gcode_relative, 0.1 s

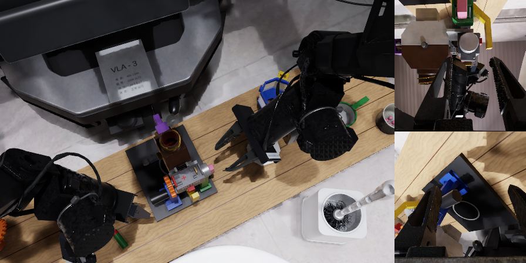R 285 -79 228, 16 34 -93, -57 -73 -37, 65. L 270 114 294, 9 -76 -65, 100 8 5, 38. Camera 427 4 912, -33 12 -94, 34 94 0

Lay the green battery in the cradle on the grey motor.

T1 G91 G1 X2.3 Y-5.1 Z-2.8 A-2.8 B-2.1 C5.8 S66.2
T2 G91 G1 X0.0 Y0.0 Z0.0 A0.0 B0.0 C0.0 S37.4
